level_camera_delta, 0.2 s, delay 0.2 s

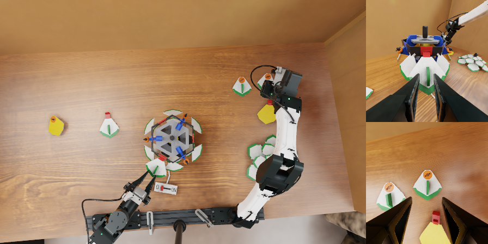R 388 1040 282, 10 87 49, 98 0 -19, 56. L -109 932 -81, 57 15 81, 82 -3 -57, 26. Camera 1115, 1 99 12, 100 -1 0

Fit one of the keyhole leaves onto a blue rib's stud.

R500500500500500500501 L496493502502497499501
